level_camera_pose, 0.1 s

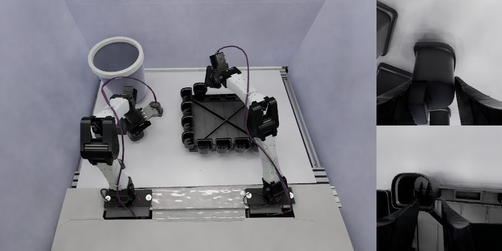R 100 843 724, -23 74 63, 96 27 3, 30. L -265 902 483, 14 99 9, 50 1 -86, 49. Camera 960, 0 87 49, 100 1 0
R525711431477574563596527503030 L434726371514599509550501414049

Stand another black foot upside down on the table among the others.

R525710430477574563596527503030 L434725370515598509549500413006
